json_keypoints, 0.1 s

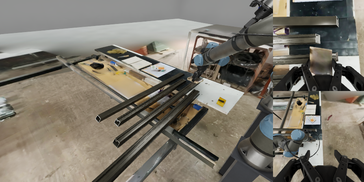R 368 -308 500, 48 2 -88, 1 -100 -1, 88. L 529 -151 115, 20 -1 -98, -3 -100 0, 76. Camera 125 914 711, 60 -56 -57, -68 -73 0
{"right": {"points": [310.8, -310.0, 605.2, 367.8, -254.3, 500.5, 368.9, -361.9, 499.2]}, "left": {"points": [505.4, -150.6, 232.9, 528.2, -199.3, 115.4, 530.7, -103.4, 115.3]}}

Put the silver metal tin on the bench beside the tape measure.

{"right": {"points": [310.8, -310.0, 605.2, 367.8, -254.3, 500.6, 368.9, -361.9, 499.3]}, "left": {"points": [402.8, -165.4, 223.8, 424.6, -195.1, 106.3, 428.9, -139.6, 106.2]}}
